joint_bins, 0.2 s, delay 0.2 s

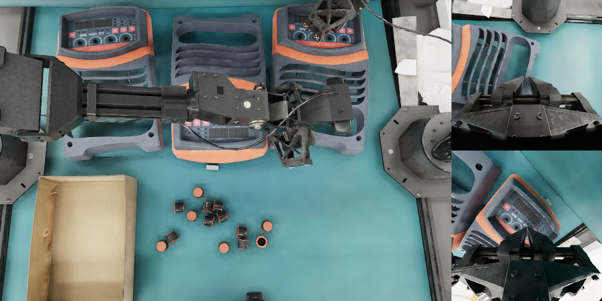R joints -49 2 28 -1 57 2, 257 -242 89, 6 3 -100, 65 -76 1, 0. L joints 2 42 -26 0 37 -1, 29 -189 73, 3 -60 -80, -100 -6 1, 10. Camera -128 -12 675, 20 -2 -98, -2 -100 1

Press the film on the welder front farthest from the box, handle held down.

128 124 121 128 139 127 0 128 122 121 128 142 128 43
